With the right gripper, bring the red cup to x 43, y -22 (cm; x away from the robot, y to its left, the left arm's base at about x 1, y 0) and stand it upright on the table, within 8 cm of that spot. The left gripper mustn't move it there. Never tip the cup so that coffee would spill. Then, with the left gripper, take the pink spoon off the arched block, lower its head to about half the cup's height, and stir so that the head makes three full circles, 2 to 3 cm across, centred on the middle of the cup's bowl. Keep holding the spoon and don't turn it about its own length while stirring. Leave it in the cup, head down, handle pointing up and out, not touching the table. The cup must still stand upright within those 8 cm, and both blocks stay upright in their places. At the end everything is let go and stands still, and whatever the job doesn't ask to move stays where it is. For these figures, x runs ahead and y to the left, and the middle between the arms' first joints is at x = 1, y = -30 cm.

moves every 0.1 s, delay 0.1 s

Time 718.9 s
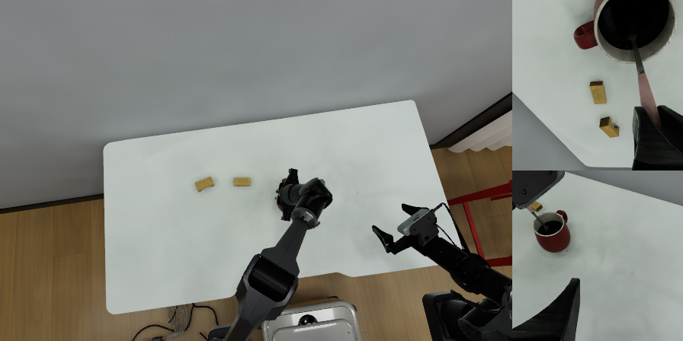C574 R589731285456565562583503555099 L519753303470594516487513402012

L512497493
L515497494
L510500503500501492490
L504504510497501486490
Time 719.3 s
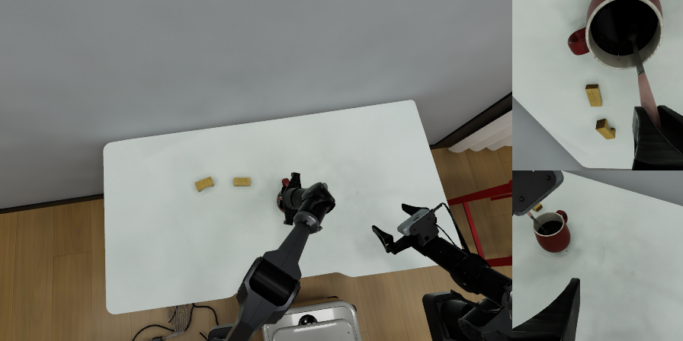C574 R589731285456565562583503555099 L522754301471594516487513402012

L499508515496501481490
L496510516496501480490
L499508512497501484490
L500508509498501487490
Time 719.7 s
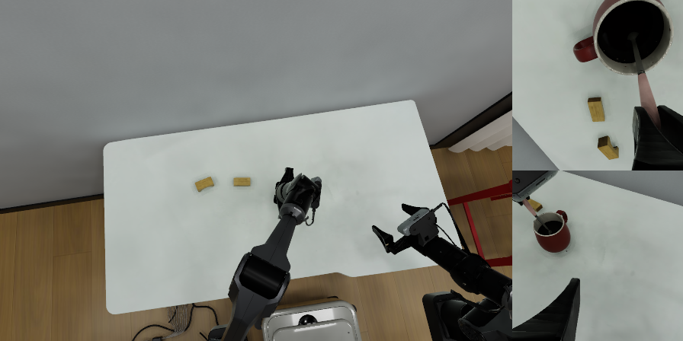C574 R589731285456565562583503555099 L520756304486598511488510401012

L502508507498501488490
L501508506498500489490
L500507506499500490490
L501506506499500491490
